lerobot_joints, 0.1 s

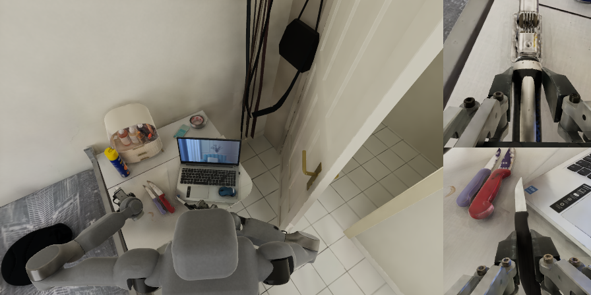R joints -45 51 -33 123 45 -32 19, 345 119 40, 47 71 -52, 80 -59 -9, 16. L joints 11 -6 48 -120 -118 -9 -68, 416 486 44, 47 45 -76, 69 -72 1, 28. Camera -93 -30 1335, 53 -3 -85, -5 -100 0
{"right_j1.pos": -44.6, "right_j2.pos": 51.5, "right_j3.pos": -32.8, "right_j4.pos": 123.0, "right_j5.pos": 45.2, "right_j6.pos": -31.5, "right_j7.pos": 19.4, "right_grip.pos": 18, "left_j1.pos": 11.2, "left_j2.pos": -5.5, "left_j3.pos": 48.4, "left_j4.pos": -120.2, "left_j5.pos": -118.2, "left_j6.pos": -8.8, "left_j7.pos": -67.8, "left_grip.pos": 31}

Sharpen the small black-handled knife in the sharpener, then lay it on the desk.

{"right_j1.pos": -43.6, "right_j2.pos": 54.9, "right_j3.pos": -28.6, "right_j4.pos": 122.1, "right_j5.pos": 54.2, "right_j6.pos": -34.1, "right_j7.pos": 18.1, "right_grip.pos": 0, "left_j1.pos": 12.4, "left_j2.pos": 0.2, "left_j3.pos": 49.6, "left_j4.pos": -123.5, "left_j5.pos": -114.9, "left_j6.pos": -3.8, "left_j7.pos": -58.5, "left_grip.pos": 0}
